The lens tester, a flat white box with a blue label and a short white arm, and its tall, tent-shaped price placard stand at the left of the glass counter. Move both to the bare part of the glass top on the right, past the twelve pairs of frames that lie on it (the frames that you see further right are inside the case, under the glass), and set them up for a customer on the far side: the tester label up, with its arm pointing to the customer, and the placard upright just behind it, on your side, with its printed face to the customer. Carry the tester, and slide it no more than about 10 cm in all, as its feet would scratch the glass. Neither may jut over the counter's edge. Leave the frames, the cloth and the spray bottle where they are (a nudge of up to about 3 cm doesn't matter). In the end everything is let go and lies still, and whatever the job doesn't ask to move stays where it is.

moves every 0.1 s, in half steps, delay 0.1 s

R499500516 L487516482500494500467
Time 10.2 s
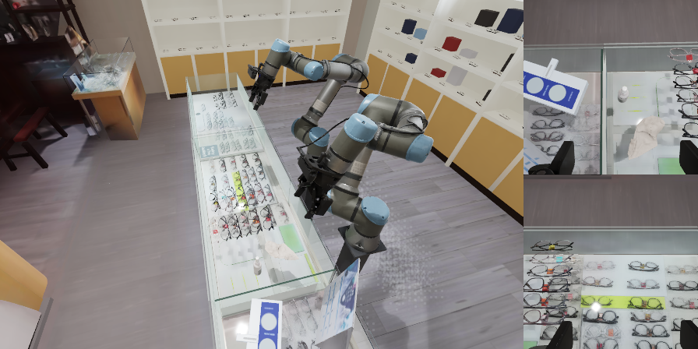C542 R487652548454588487472500596088 L532653385456589489474499597087

R499500531 L474534461501490498467
R499500548500504500500 L457552440502468494468
R498500551500506500500 L453558432505452491483
R497500560500512500500 L454556437505434491500
R500500565500516500500 L462552443507430490500
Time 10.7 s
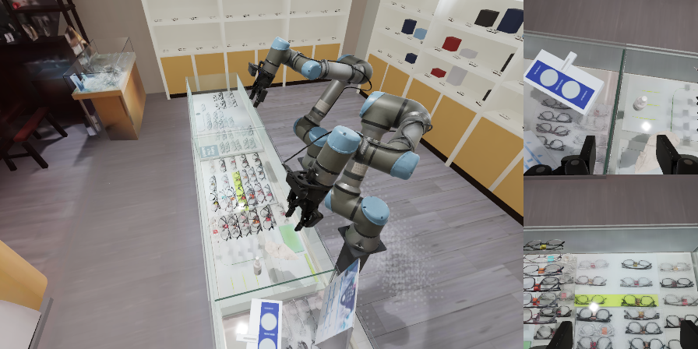C542 R487652558454588488475500597088 L524664373465591480449499586055

R502500571500522500500 L464546450507426492500
R503500576500526500500 L465544448509426492500
R507500577500528500500 L464542450510426495500
R509500577500528500500 L466540451510426493500
R515500577500528500500 L466542453512426495500
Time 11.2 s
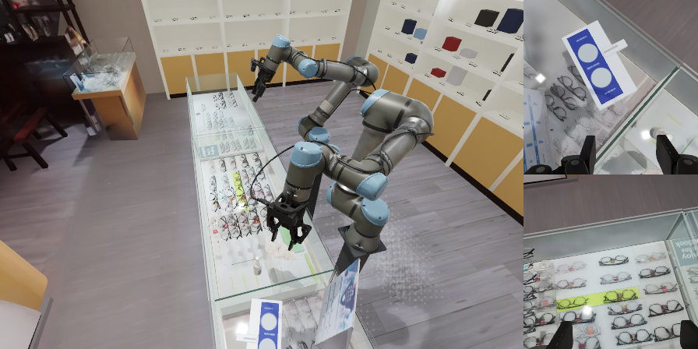C542 R488652575452588497494500600088 L517673362485595472410499543055

R517500578500530500500 L466544453512426495500
R520500575500530500500 L466546453513426499500
R522502575500530500500 L468546453513426499500
R526500574500528500500 L467548455512428501500
R528500575500528500500 L468548453512426501500
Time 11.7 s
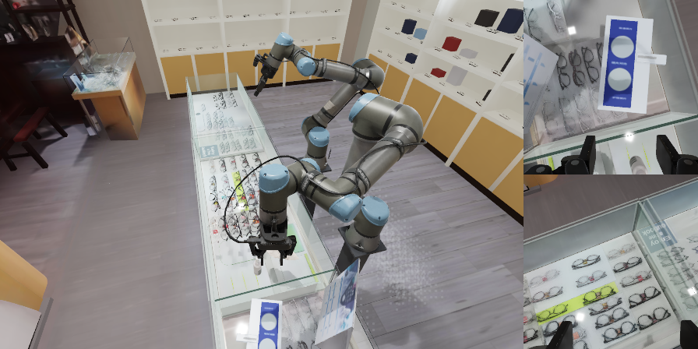C542 R492652592453588508517500598088 L509684351502597478401499486055

R531500572500528500500 L467548455512426503500
R532500570500530500500 L467548455512426503500
R536500569500530500500 L467552455513426506500
R538500569500530500500 L467552455510426507500
R541498566500528500500 L469552458510426509500
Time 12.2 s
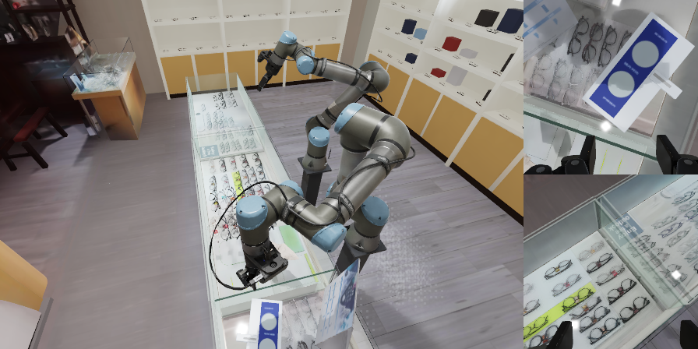C542 R500652608456588518539500592088 L502695341508599490426500433055

R542500564501528498500 L469552458508426509500
R540500557500524500500 L469554458507426510500
R537498552500520500500 L467558455505426512500
R533498543500514500500 L462568450503432511500
R533498539500510500500 L460578445503438511500
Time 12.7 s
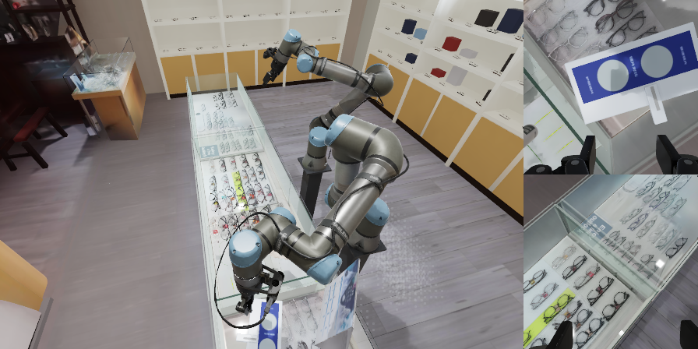C542 R509652620460588526555500584088 L494707331503600499474499403055

R528498533500506500500 L463578448502460507500
R526498532500506500500 L468568453501478504500
R521500527 L475554464
R520498525 L478548469
R511498513 L488528484
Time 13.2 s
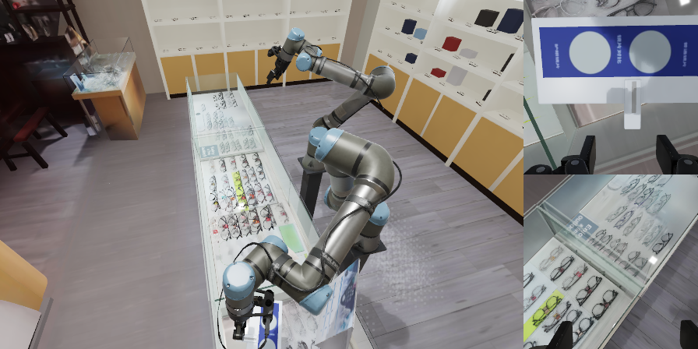C542 R514652627462588528558500581088 L488722322500600500493500400055

R504498507 L494514492
hold
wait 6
L501520496
L500540494
L500560492
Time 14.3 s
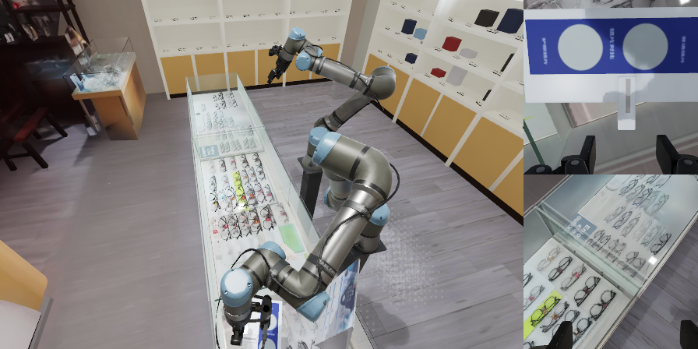C542 R515652628462588528558500581088 L487726320500600500493500400055

L500564492502500499500
L502564492
L502560494
L502552499
L502546499
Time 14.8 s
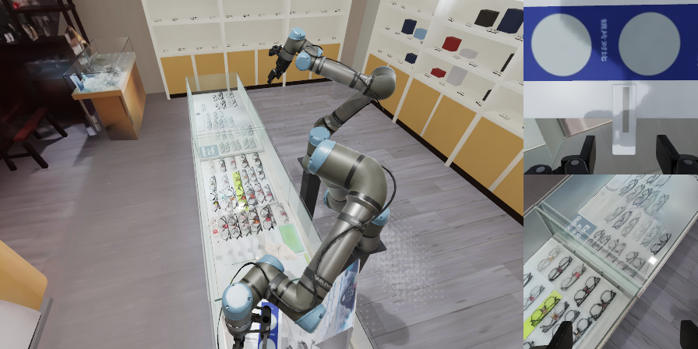C542 R515652628462588528558500581088 L487740319500600501493501400055

L502538501
L504536499
L504530501
L504526499
L502516501
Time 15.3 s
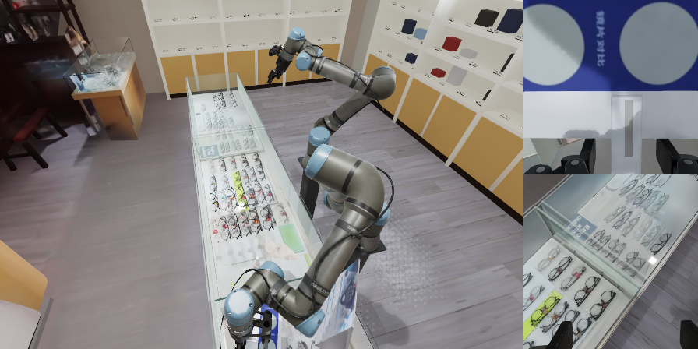C542 R515652628462588528558500581088 L488747319500600501493501400055

L502508501
hold
hold
hold
L500500500500502500460
L500500500500502500460
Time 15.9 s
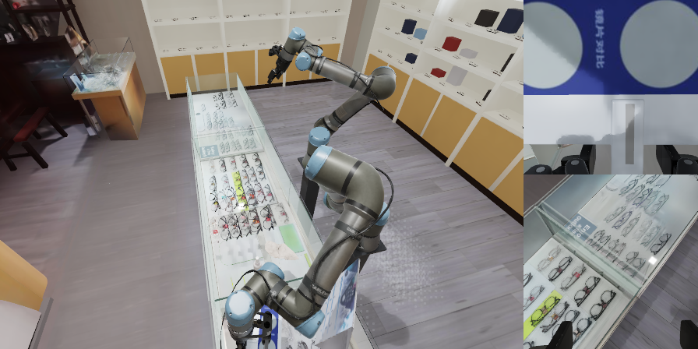C542 R515652628462588528558500581088 L488748319500600501493501400054

L500500500500500500460
L500500500500500500462
L500500500500500500477
L500500500500500500477
L500500500500500500476
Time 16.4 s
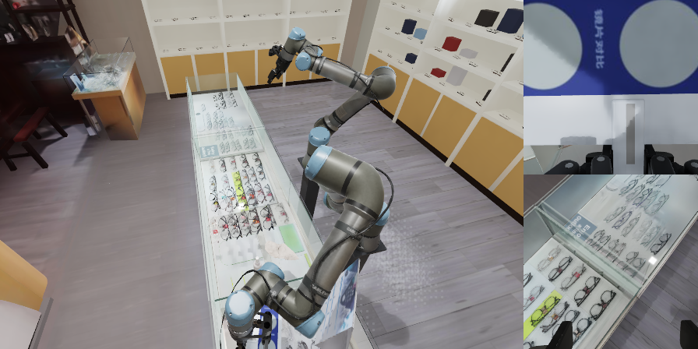C542 R515652628462588528558500581088 L488748319500600501492501400024

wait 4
L500486500
L500472500
L500454500
L497444497
L499438498
L498434499
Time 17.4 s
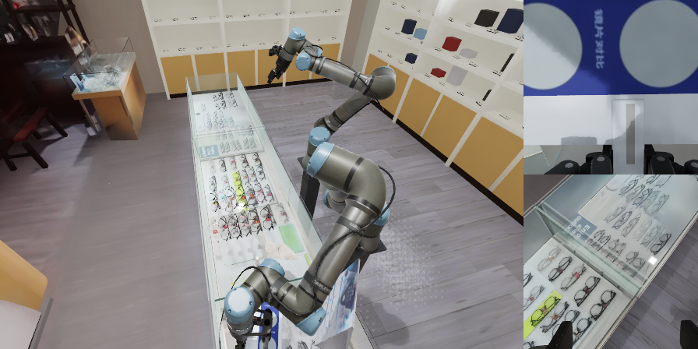C542 R515652628462588528558500581088 L488741319501600501492501400024

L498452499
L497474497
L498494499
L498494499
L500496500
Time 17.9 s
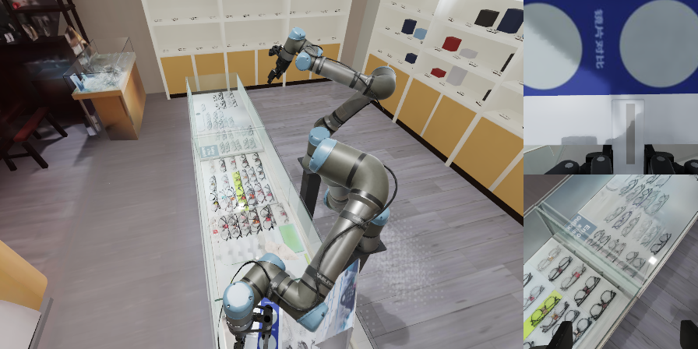C542 R515652628462588528558500581088 L488735319501600501492501400024

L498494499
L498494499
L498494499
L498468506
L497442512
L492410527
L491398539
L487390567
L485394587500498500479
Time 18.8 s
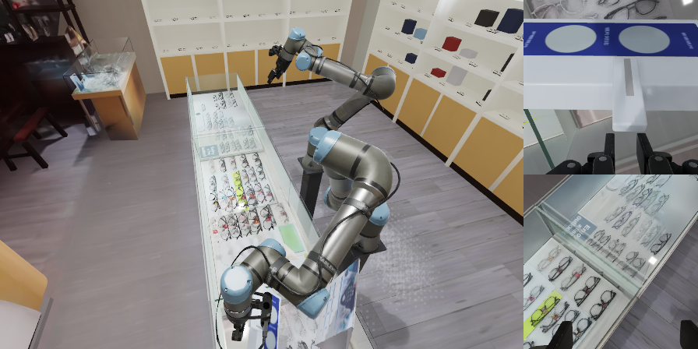C542 R515652628462588528558500581088 L487718325500600501492501400016

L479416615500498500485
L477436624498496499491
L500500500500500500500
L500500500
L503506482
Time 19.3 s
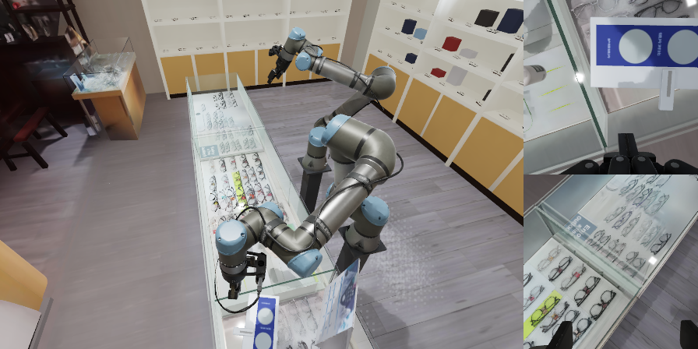C542 R515652628462588528558500581088 L485709336501600501493501400001

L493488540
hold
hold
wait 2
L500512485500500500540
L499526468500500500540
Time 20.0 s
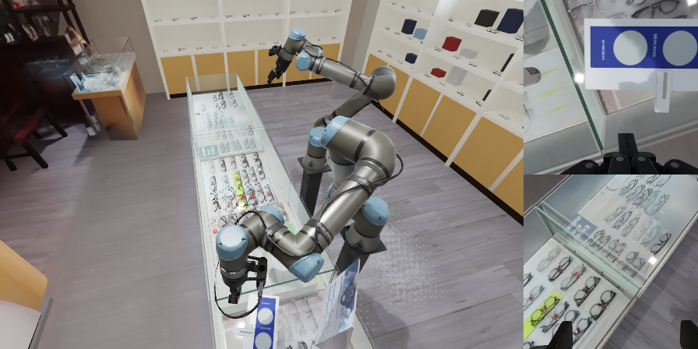C542 R515652628462588528558500581088 L484707341501600501493501400002

L497544451500500500540
L497552445500502500540
L499566439498502501529
L499574437498502501517
L500586448498502499505
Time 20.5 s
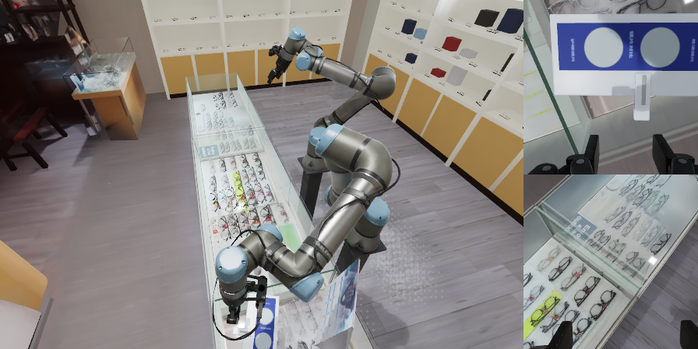C542 R515652628462588528558500581088 L484719329500600500492500400054

L500592463
L501588482
L503582490
L502568499
L502562499
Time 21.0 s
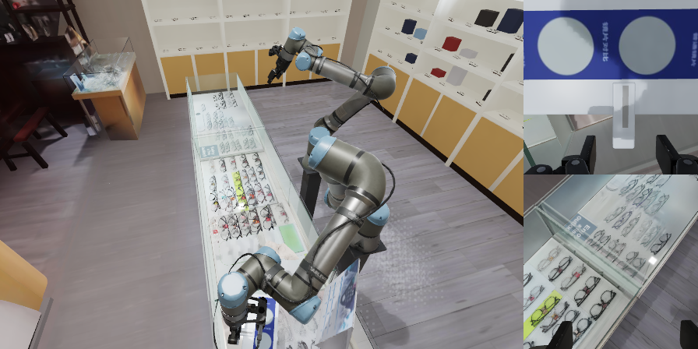C542 R515652628462588528558500581088 L484736324500600500491500400054

L502550501
L504546499
L504536499
L504534499
L502520501
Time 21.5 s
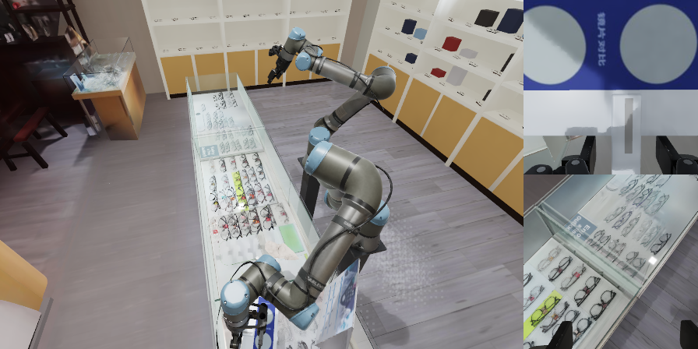C542 R515652628462588528558500581088 L485746323500600500491500400054

L502512501
L502504501
L502504501
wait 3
L500502500500500500460
L500502500500500500460
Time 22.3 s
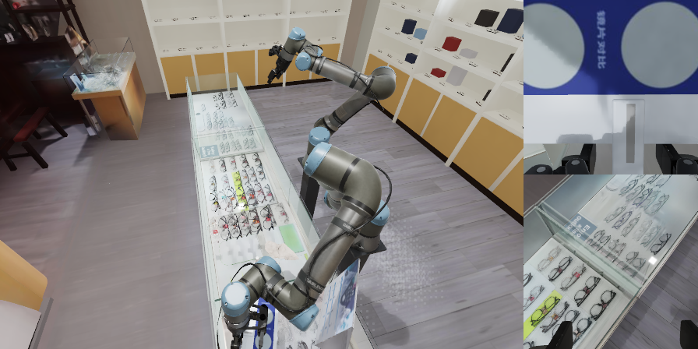C542 R515652628462588528558500581088 L485748323500600500491500400053

L500500500500500500460
L500500500500500500462
L500500500500500500477
L500500500500500500476
L500500500500500500476
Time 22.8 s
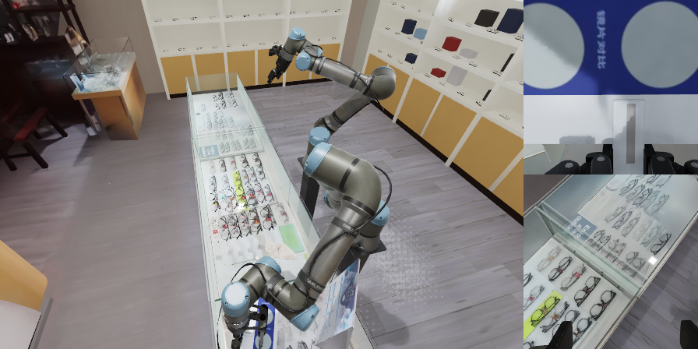C542 R515652628462588528558500581088 L485748324500600500491500400024

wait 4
L500486500
L500472500
L500454500
L497444497
L499438498
L499434498
L499452498
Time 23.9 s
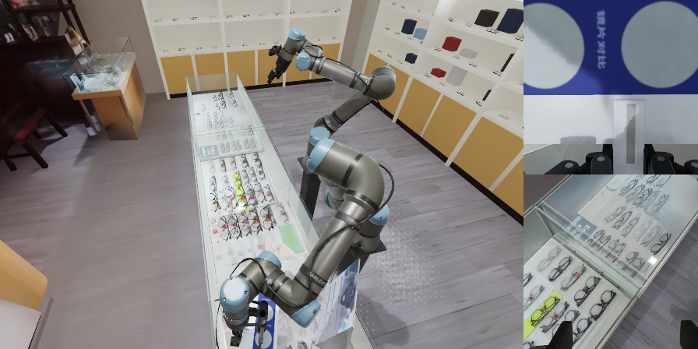C542 R515652628462588528558500581088 L485737324501600500491500400024

L499476498
L498494499
L498494499
L498494499
L498494499
L500494500
L500496500
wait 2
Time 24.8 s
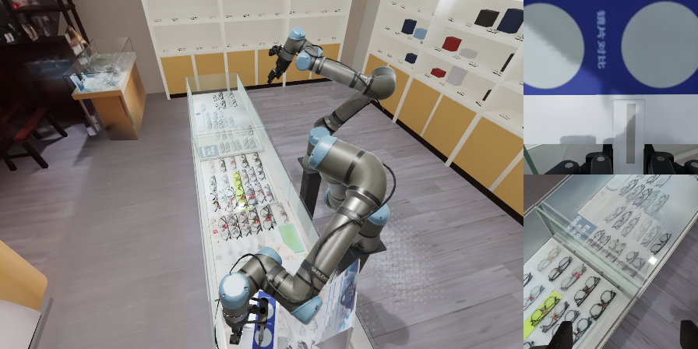C542 R515652628462588528558500581088 L485734323500600500491500400024

hold
L499486502
L498472506
L499456510
L496448513
L496436522
L494428529
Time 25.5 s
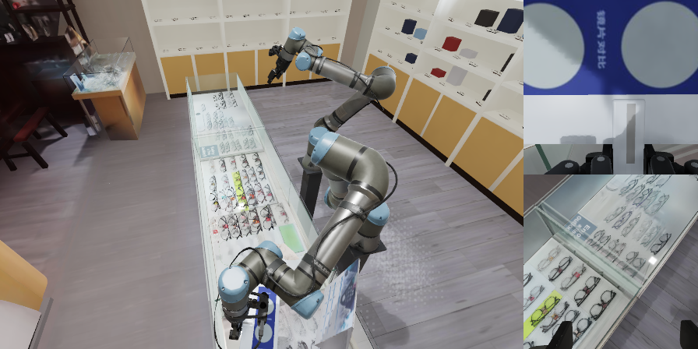C542 R515652628462588528558500581088 L485727325500600500491500400024

L492418550
L488412563
L485420589
L483430603
L482456620500498500490
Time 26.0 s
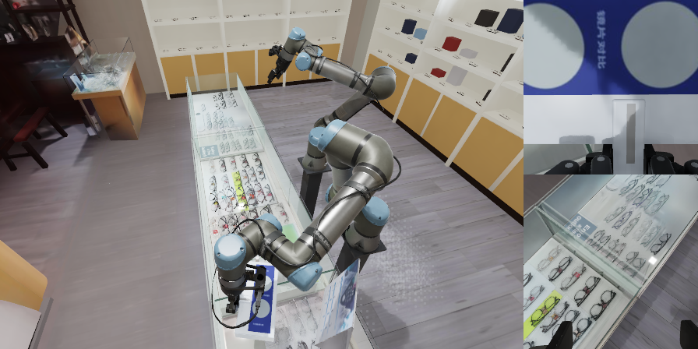C542 R515652628462588528558500581088 L482709339500600500491500400024

L482472626500496500490
L481492630502494501490
L481496630500492500490
L479500629500492500490
L479500629500492500490
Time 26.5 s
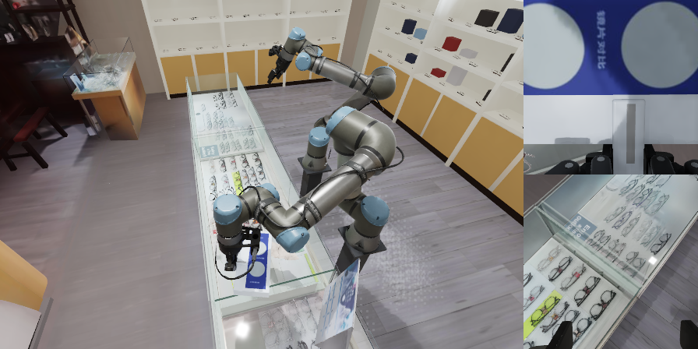C542 R515652628462588528558500581088 L478705370501600500496500400024

L479502629499492502490
L479502629499492502490
L481502630500492500490
L482500628500492500490
L481502630500492500490
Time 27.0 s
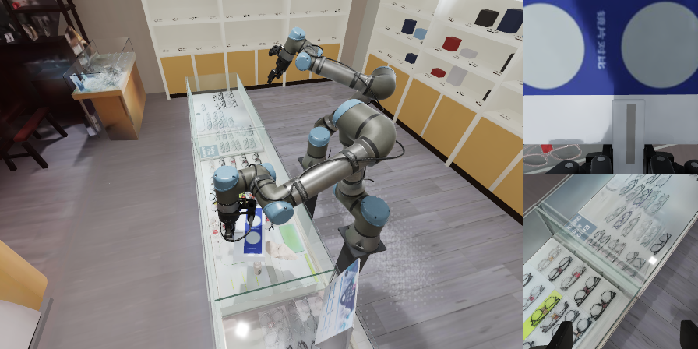C542 R515652628462588528558500581088 L473705399500600500503500400024

L481502630500492500490
L479502629500492500490
L479504629500490500490
L479506629500492500490
L479506629500492500490
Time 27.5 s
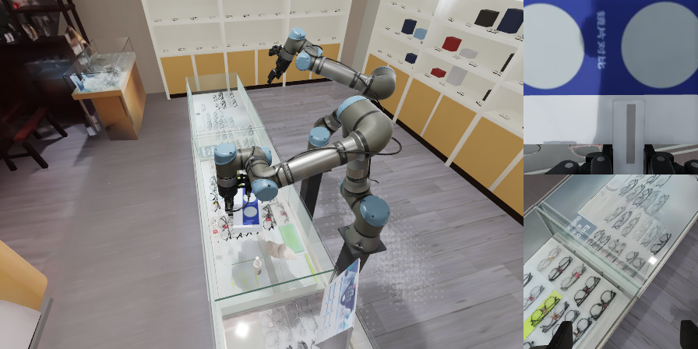C542 R515652628462588528558500581088 L469705429500600500510500400024

L479508629500492500490
L479510629500490500490
L479514629500492500490
L479516629500492500490
L479520629500492500490
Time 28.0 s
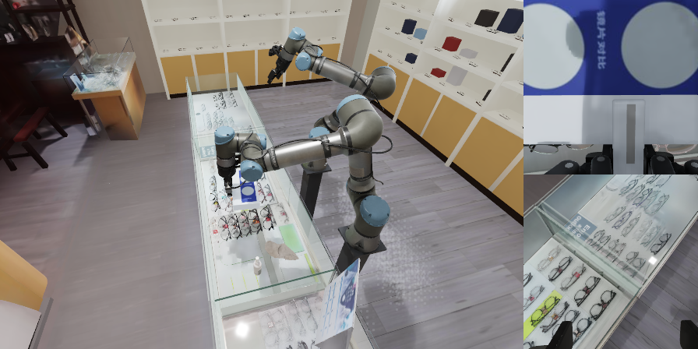C542 R515652628462588528558500581088 L465707458499600500516500401024

L480522627502492499490
L480526627501492498490
L480528627500492500490
L482530628500492500490
L480530625500492500490
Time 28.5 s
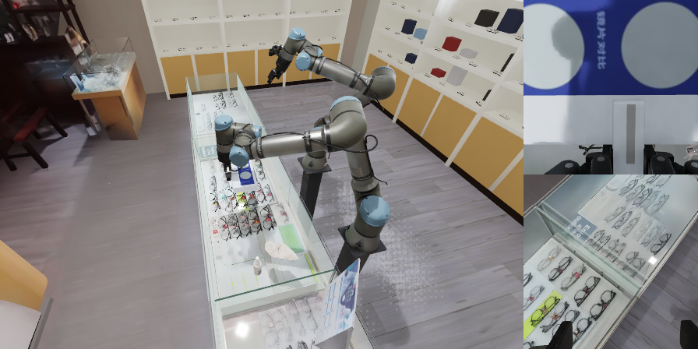C542 R515652628462588528558500581088 L461712484500600500522500402024

L480530627500494500490
L482532628
L482532628500498500490
L482532628
L483540624
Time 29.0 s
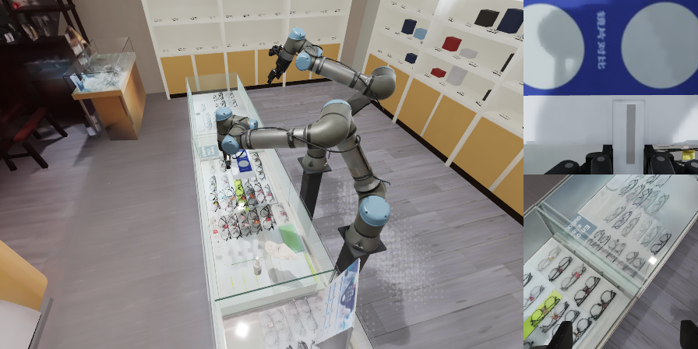C542 R515652628462588528558500581088 L455719516499600500525500403024

L484548620
L486564598
L488572578
L493574546
L497570532
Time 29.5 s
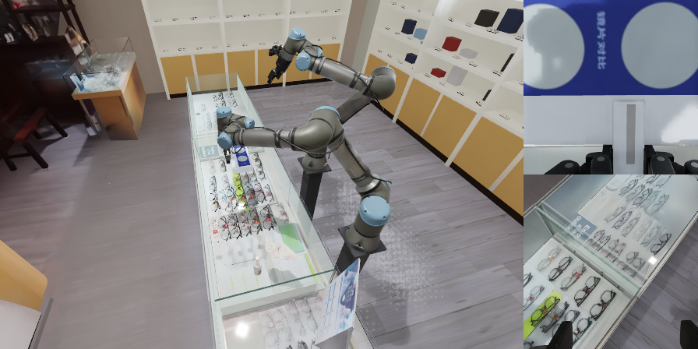C542 R515652628462588528558500581088 L452732536499600500525500403024

L499560516
L501556511
L501544504
L501540502
L501526502
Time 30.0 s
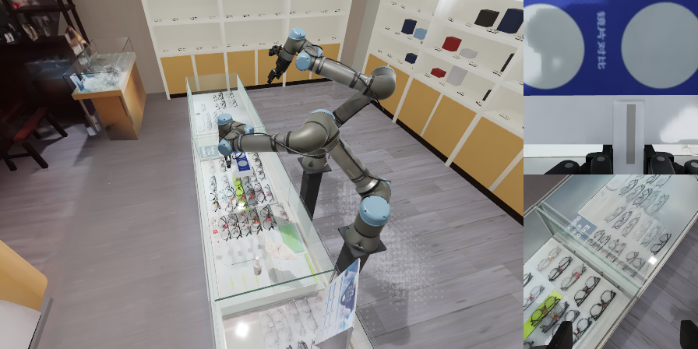C542 R515652628462588528558500581088 L452743538499600500525500403024

L502514501
L502506501
L502504501
hold
hold
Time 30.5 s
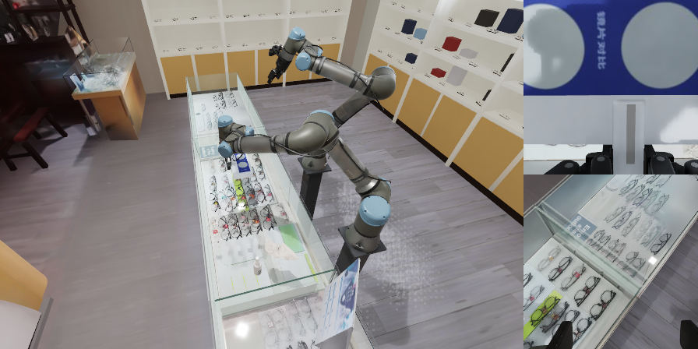C542 R515652628462588528558500581088 L452744538499600500525500403024

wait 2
L499506502
L499506502
L500508500
L500506500
L500506500
L500506500501498498490
L500508500
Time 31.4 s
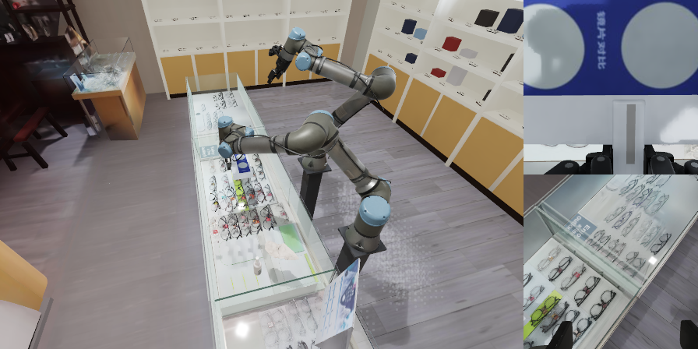C542 R515652628462588528558500581088 L452745538499600500526500403024

L500508500
L499508498
L498506499
L499506498
L499506498
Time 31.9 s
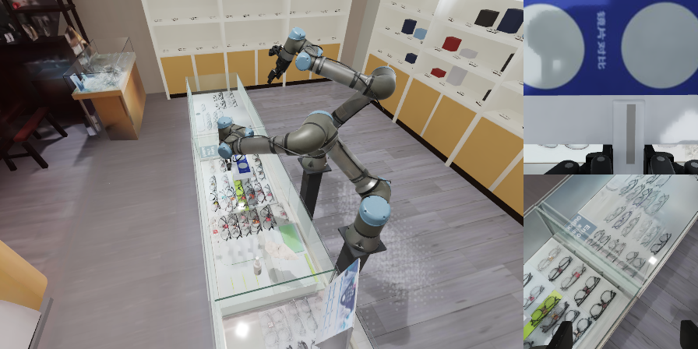C542 R515652628462588528558500581088 L452746539500600500526500403024

L498506499
L498508499
L500500500
L500500500
hold
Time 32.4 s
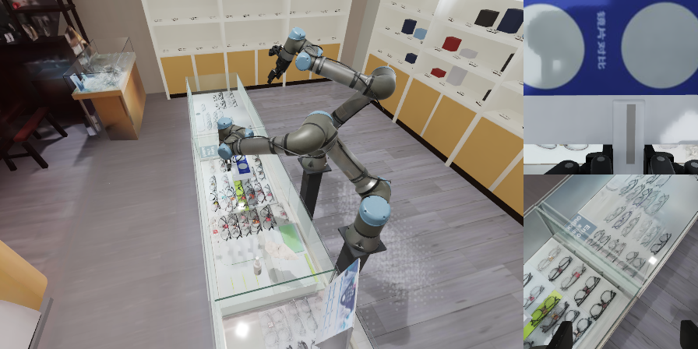C542 R515652628462588528558500581088 L452747539500600500526500403024

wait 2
L500500500500500500534
L500500500500500500534
L500498500500500500534
L500498500500500500525
L500498500500500500514
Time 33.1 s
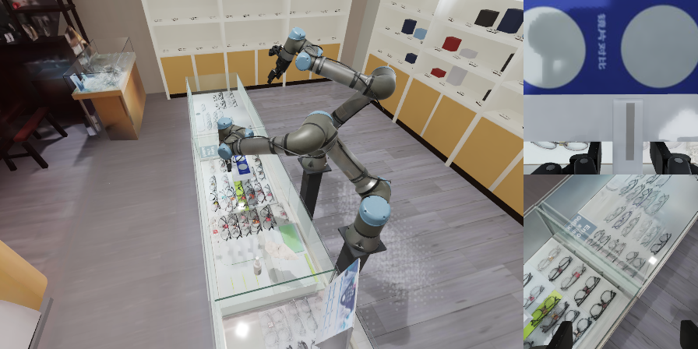C542 R515652628462588528558500581088 L452747539500600500526500403056

hold
hold
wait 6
L498476499
L496452499
L496418499
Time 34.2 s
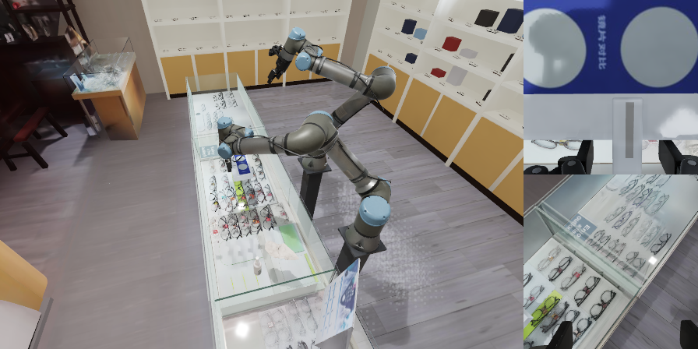C542 R515652628462588528558500581088 L452743539500600500526500403058

L496402499
L504380485
L513370470
L534378439
L549394418500498500500
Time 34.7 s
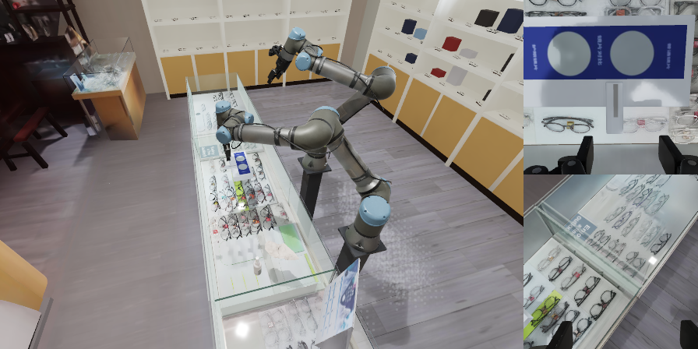C542 R515652628462588528558500581088 L454717534500600500526500403058

L564424394500494500500
L569438385500490500500
L572452379500486500500
L572450379500484500500
L572452379500482500500
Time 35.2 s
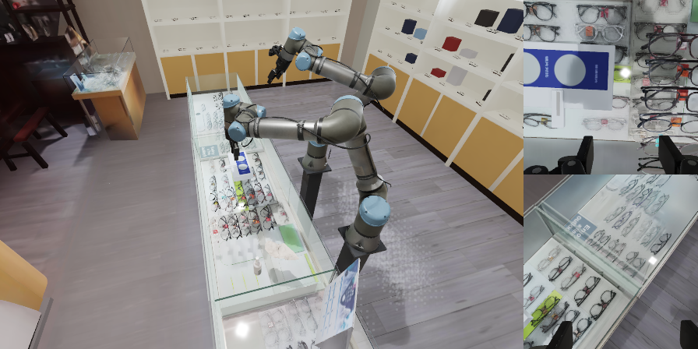C542 R515652628462588528558500581088 L470702509500600500534500406058

L572452379500480500500
L572454379500478500500
L572454379500476500500
L572454379500478500500
L575452378500478500500
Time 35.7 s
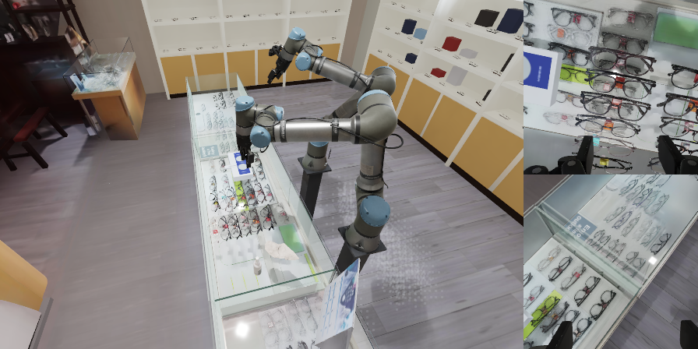C542 R515652628462588528558500581088 L486691481500600500549500413058

L575454378500478500500
L575454378500478500500
L572454379500478500500
L572452379501478498500
L574454380501478498500
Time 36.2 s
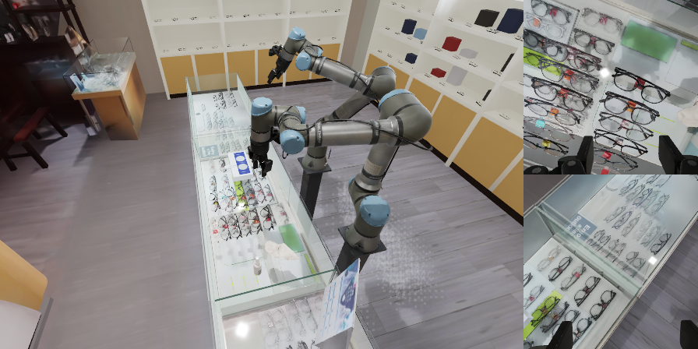C542 R515652628462588528558500581088 L503679454500600500564500423058

L574454380500478500500
L574458380500478500500
L573458377500478500500
L575464376501478498500
L575466376500478500500
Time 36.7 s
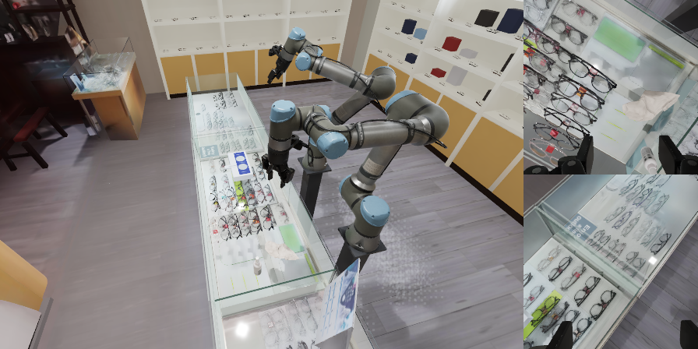C542 R515652628462588528558500581088 L520669426500600500576500435058

L575472376500478500500
L575474376500478500500
L576480374501478498500
L576482372501478498500
L576486372500478500500
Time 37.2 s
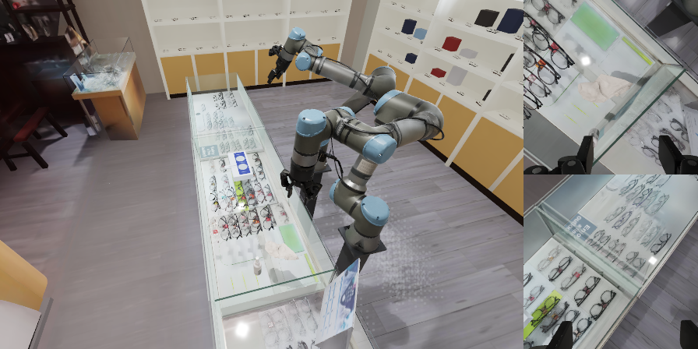C542 R515652628462588528558500581088 L537663398500600500586500450058

L576488372500478500500
L576496372500480500500
L576500372501482498500
L576506372500486500500
L577508370500488500500
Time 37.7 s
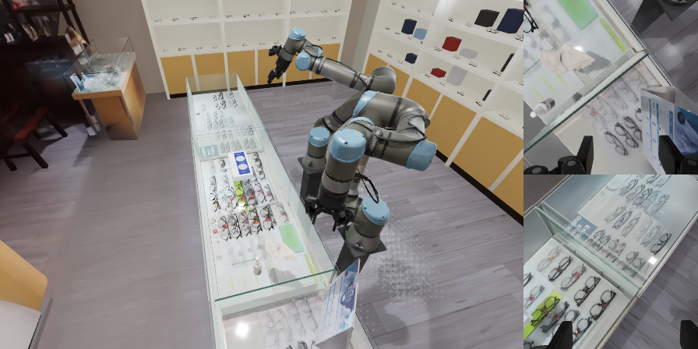C542 R515652628462588528558500581088 L555661369500600500593500463058

L573510375500492500500
L570512381
L558510398
L552510413
L538508434
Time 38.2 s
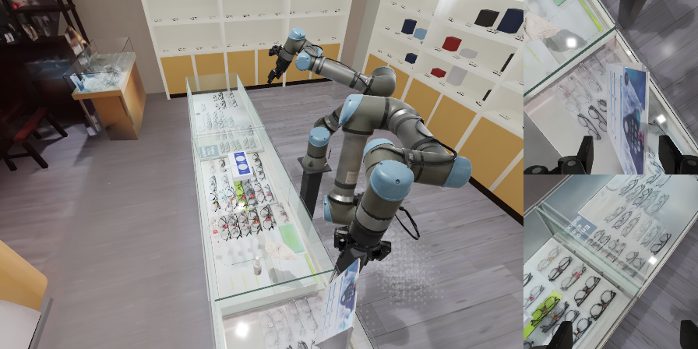C542 R515652628462588528558500581088 L570663344500600500594500467058

L533508445
L518504468
L509504484
L499502496
L499504498
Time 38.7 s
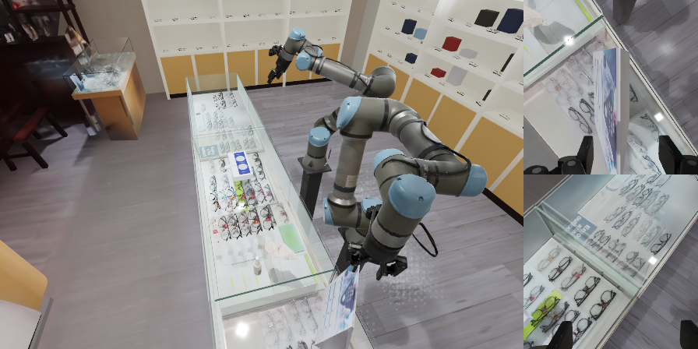C542 R515652628462588528558500581088 L574664337500600500594500467058

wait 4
L497520497
L493538494
L492556491
L492560491
L495562494
L497558497
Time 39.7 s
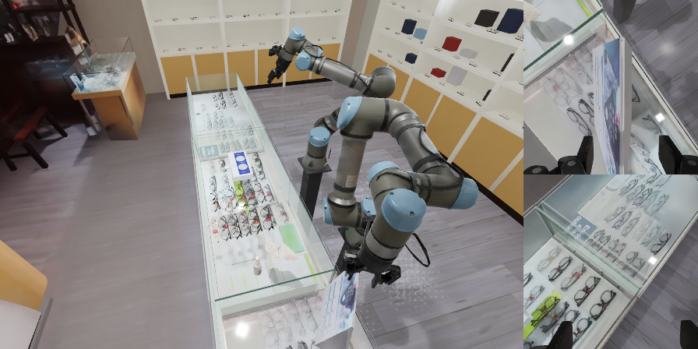C542 R515652628462588528558500581088 L572675336500600500594500467058

L498552499
L498546499
L500540500
L500538500
L500532500
